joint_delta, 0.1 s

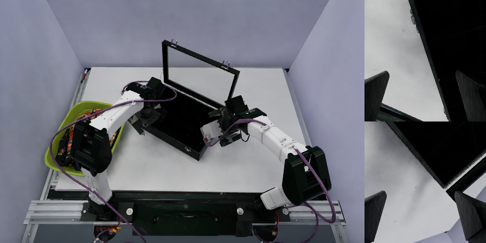R joints 22 86 60 -38 -10 -92, 336 -174 110, 35 33 -88, 81 37 46, 93. L joints -27 107 92 -68 -14 -69, 332 143 115, 21 16 -96, 68 -73 3, 93. Camera -154 -1 945, 52 1 -85, 0 -100 -1

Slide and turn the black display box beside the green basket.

R489580573481467325500 L486565566440491353500
